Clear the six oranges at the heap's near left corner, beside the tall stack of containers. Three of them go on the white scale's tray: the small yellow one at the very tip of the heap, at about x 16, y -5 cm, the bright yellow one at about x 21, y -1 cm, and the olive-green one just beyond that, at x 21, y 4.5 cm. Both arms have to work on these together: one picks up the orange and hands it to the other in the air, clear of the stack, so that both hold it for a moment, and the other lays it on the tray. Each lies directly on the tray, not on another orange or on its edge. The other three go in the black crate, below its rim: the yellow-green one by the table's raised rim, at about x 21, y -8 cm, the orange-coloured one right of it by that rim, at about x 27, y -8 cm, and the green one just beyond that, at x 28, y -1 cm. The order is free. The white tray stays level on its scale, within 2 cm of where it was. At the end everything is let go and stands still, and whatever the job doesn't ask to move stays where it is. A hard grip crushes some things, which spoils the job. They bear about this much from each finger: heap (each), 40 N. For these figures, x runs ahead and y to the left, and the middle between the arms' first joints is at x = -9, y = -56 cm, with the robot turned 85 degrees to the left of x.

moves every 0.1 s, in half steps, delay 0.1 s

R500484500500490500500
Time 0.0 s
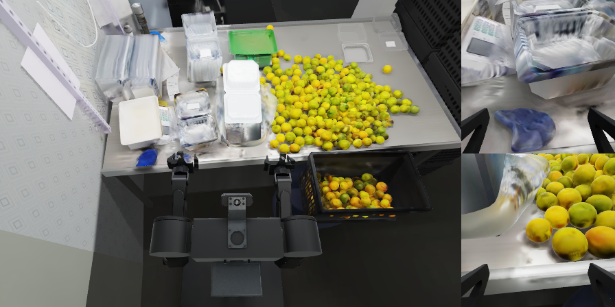C563 R563783390499536593600500501100e576794274 L447781391500534594600501500099e437794274

R500466500501480499500
R511452503504478496500
R516440504506478494500
R510456504506488494500
R510474504506498494500
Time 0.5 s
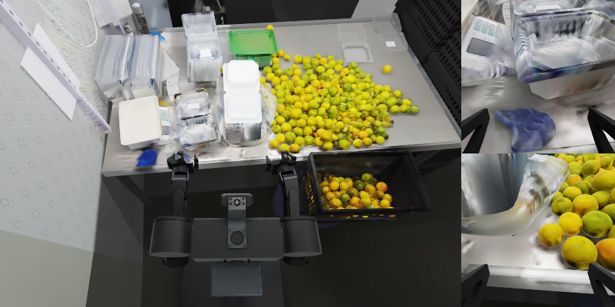C563 R563777390483537591598501518100e584792276 L447781391500534594600501500099e437794274

R504488501
R501490501
R501490501
R501490501
R501490501
R501492501
R501496501
